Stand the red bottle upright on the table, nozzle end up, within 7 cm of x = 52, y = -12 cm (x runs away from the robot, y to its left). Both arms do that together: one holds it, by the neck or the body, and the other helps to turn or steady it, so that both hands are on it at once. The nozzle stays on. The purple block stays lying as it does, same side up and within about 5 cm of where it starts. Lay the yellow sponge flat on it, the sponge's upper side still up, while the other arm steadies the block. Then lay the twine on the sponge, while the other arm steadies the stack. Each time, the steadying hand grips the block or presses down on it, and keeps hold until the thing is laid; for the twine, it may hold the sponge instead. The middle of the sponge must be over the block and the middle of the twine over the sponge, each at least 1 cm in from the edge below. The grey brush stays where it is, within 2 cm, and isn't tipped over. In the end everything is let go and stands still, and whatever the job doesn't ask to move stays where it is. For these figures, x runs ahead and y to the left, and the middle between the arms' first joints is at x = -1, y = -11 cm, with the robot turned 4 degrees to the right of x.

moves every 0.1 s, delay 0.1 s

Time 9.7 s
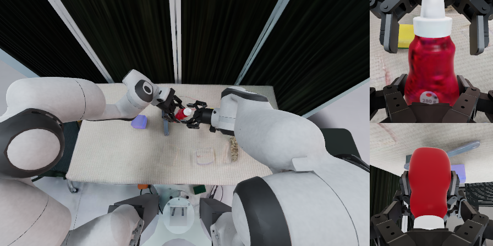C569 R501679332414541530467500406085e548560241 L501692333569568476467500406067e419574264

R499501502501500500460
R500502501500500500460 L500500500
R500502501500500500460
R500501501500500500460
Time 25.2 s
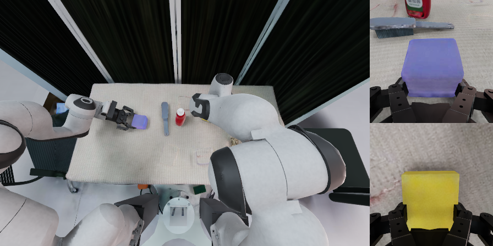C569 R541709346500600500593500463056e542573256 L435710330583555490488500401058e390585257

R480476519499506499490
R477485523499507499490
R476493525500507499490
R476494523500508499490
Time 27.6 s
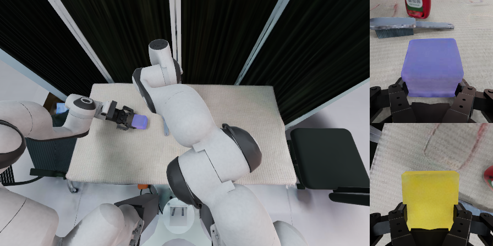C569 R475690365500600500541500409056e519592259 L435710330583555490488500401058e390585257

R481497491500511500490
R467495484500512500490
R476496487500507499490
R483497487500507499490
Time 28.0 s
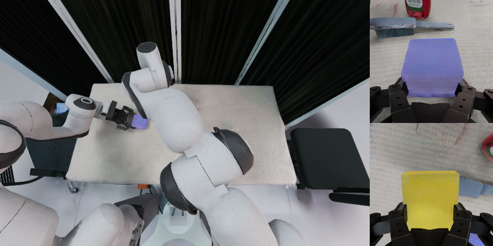C569 R465689361500600500528500404056e515592257 L435710330583555490488500401058e390585257

R484497485500510500490
R472497476500511500490
R478497482500507500490
R485499484500507499490
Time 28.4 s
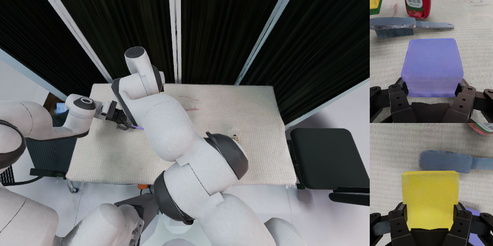C569 R456689353500600499515499401056e512590253 L435710330583555490488500401058e390585257

R487499482500509500490
R477498472500510500490
R481498478501506500490
R489500481501505499490
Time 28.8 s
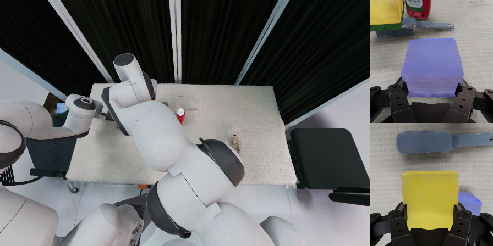C569 R448689344500600499503499400056e509588248 L435710330583555490488500401058e390585257

R491502479500507500490
R484501469500508500490
R487499478501505500490
R495505487501503500490
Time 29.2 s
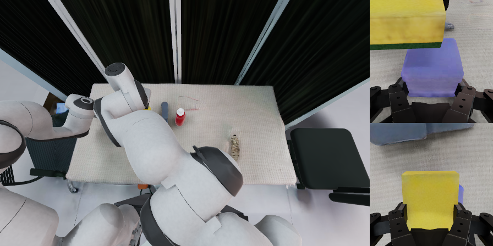C569 R443689334500600499494499400056e507585243 L435710330583555490488500401058e390585257

R499510492500503500490
R495512488500503500490
R493507490
R497507497
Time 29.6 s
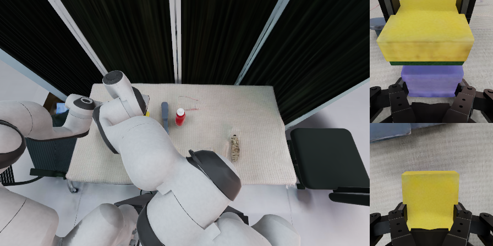C569 R441693329500600499490499401056e506584241 L435710330583555490488500401058e390585257

R501508501
R501509502
R499508500
R499506500
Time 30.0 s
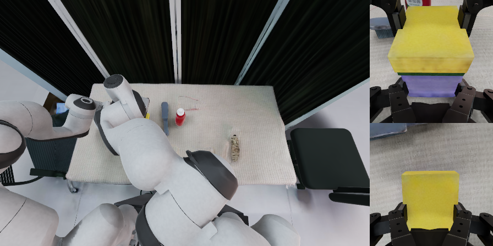C569 R441697329501600499489500401056e505585241 L435710330583555490488500401058e390585257

R499504500
R499505500
R499505500
R500504501
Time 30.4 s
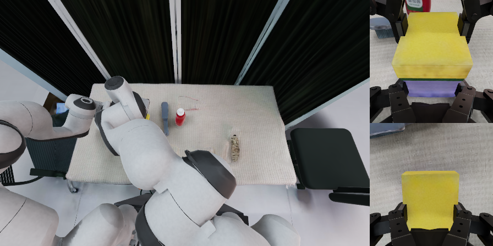C569 R441699329500600499489500401056e505586241 L435710330583555490488500401058e390585257

R500502501
hold
hold
R500500500500501500530
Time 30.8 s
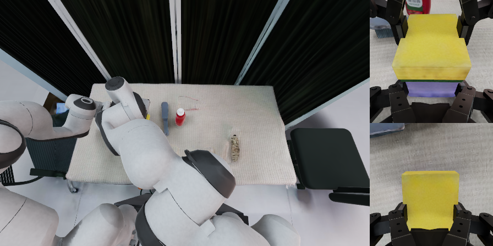C569 R441699329500600500489500401056e504586242 L435710330583555490488500401058e390585257

R499500500500501500530
R499500500500500500530
R499500500500500500521
R500492501500500500512
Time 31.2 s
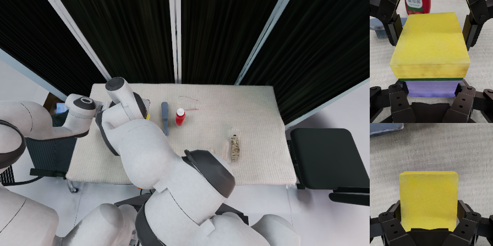C569 R441700329500600499489499401077e505586241 L435710330583555490488500401058e390585257

R500485501
R505473496500499500500
R510467492500497500500
R521474484500493501500
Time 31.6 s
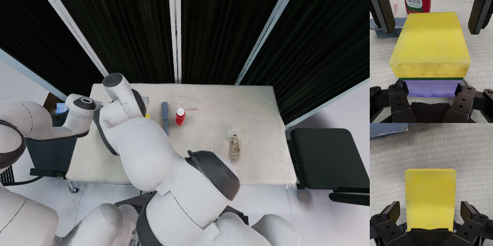C569 R441692329499600500490500400085e507583240 L435710330583555490488500401058e390585257

R527485479500490502500
R526495480500491502500
R525497481500491502500
R526496481500489502500
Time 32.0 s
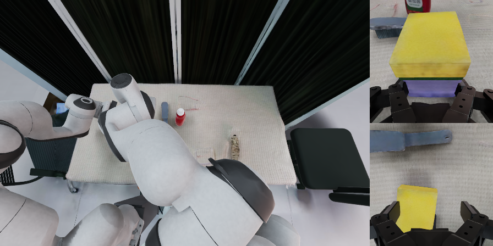C569 R451686322497600499503499400085e515571235 L435710330583555490488500401058e390585257

R532497479500489503500
R521498486500494502500
R520499488500493502500
R524500487500489502500
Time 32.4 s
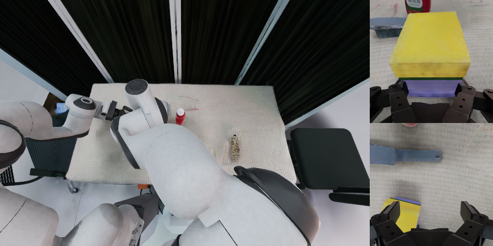C569 R461685315494600498516499401085e523563231 L435710330583555490488500401058e390585257

R535500482500488503500
R523497488500493502500
R518498490500493502500
R522501488499489502500
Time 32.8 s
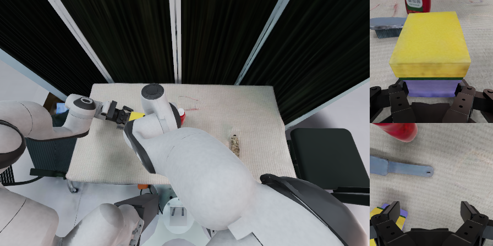C569 R471685311492600497530500405085e531558228 L435710330583555490488500401058e390585257

R536501484499488503500
R538498486499488504500
R532498486499488503500
R531501486498488503500
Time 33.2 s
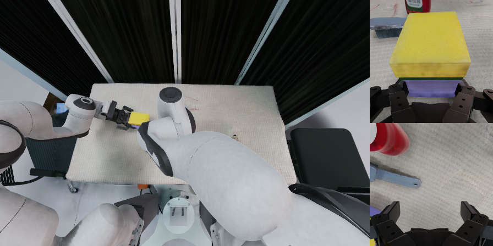C569 R485685306489599494546500411085e538555225 L435710330583555490488500401058e390585257

R534501487498488502500
R535500488498488503500
R534500489499489502500
R534501490498489502500
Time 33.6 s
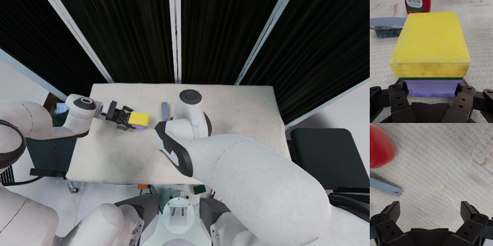C569 R498686302487599490561500421085e545552223 L435710330583555490488500401058e390585257

R535502490498488502500
R535501491498488502500
R535501492498488502500
R535501492498487502500
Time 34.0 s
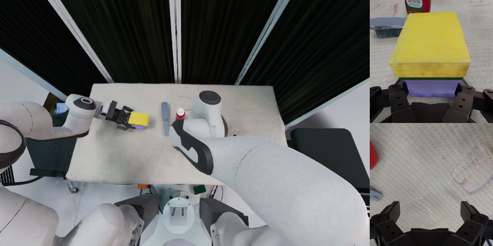C569 R513687299487598485574500433085e550551221 L435710330583555490488500401058e390585257

R535502494498488502500
R536503494497488502500
R536503494497488501500
R536502496497488501500
